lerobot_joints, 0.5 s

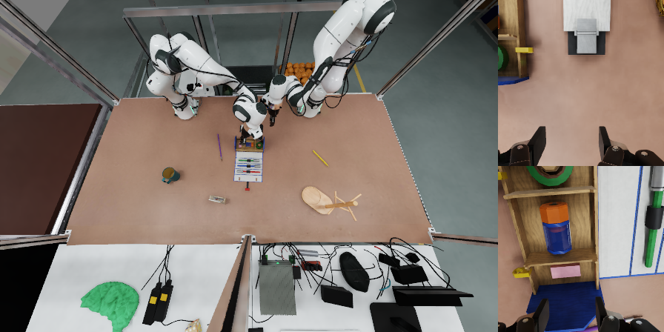R joints 60 33 -1 -96 -11 110 -19, 331 -40 101, 0 -35 -94, 99 -10 4, 51. L joints -83 -11 23 -157 10 146 24, 191 181 124, 0 0 -100, -100 6 0, 57. Camera 859 38 1039, -33 -2 -94, 0 100 -2
{"right_j1.pos": 60.4, "right_j2.pos": 32.5, "right_j3.pos": -0.7, "right_j4.pos": -96.1, "right_j5.pos": -10.6, "right_j6.pos": 110.4, "right_j7.pos": -18.7, "right_grip.pos": 57, "left_j1.pos": -83.0, "left_j2.pos": -11.1, "left_j3.pos": 23.0, "left_j4.pos": -156.7, "left_j5.pos": 10.1, "left_j6.pos": 145.9, "left_j7.pos": 24.0, "left_grip.pos": 64}

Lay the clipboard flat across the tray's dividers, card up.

{"right_j1.pos": 58.8, "right_j2.pos": 23.1, "right_j3.pos": -1.9, "right_j4.pos": -103.9, "right_j5.pos": -9.7, "right_j6.pos": 113.6, "right_j7.pos": -9.6, "right_grip.pos": 56, "left_j1.pos": -87.7, "left_j2.pos": 0.7, "left_j3.pos": 21.1, "left_j4.pos": -147.4, "left_j5.pos": 1.5, "left_j6.pos": 147.7, "left_j7.pos": 24.7, "left_grip.pos": 64}
